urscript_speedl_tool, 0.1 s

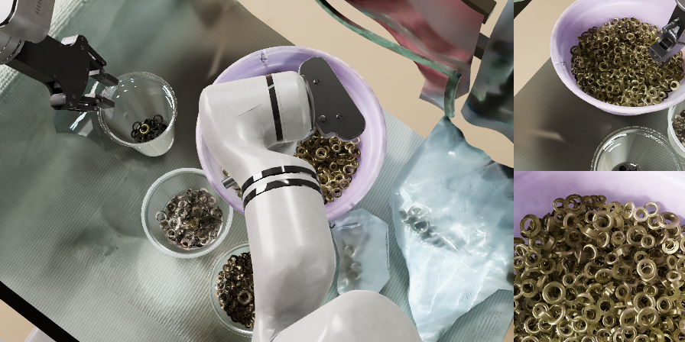R 27 729 169, 6 100 5, 52 1 -85, 5. L -185 605 255, 46 88 -3, -8 0 -100, 25. Camera 800, 1 97 25, 100 -1 0

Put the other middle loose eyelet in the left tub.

speedl(in_tool([0.006, -0.003, -0.011, -0.02, 0.03, -0.02]), a=5) # right
rq_move(255) # right
speedl(in_tool([0.000, 0.000, 0.000, 0.00, 0.00, 0.00]), a=5) # left
rq_move(153) # left
